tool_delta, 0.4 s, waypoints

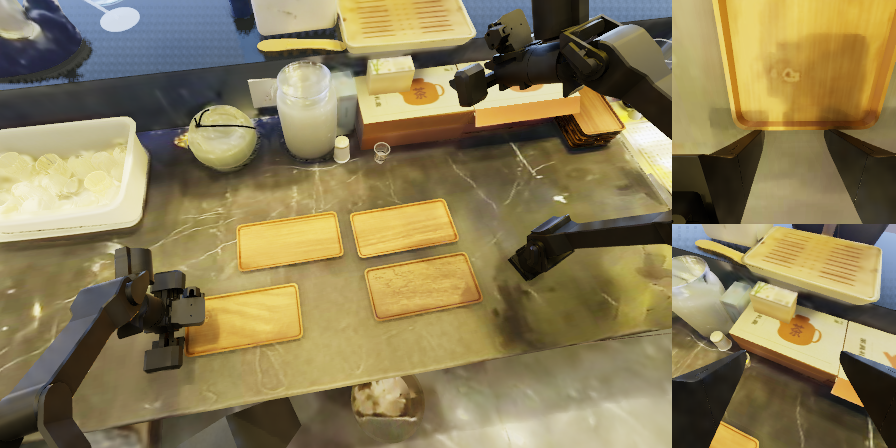R 267 449 535, -38 66 65, 86 -3 52, 86. L -331 717 98, 0 100 0, 16 0 -99, 56. Camera 732, 0 91 42, 100 0 0

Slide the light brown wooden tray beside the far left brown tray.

R500500500500500500500 L525502501500500500501
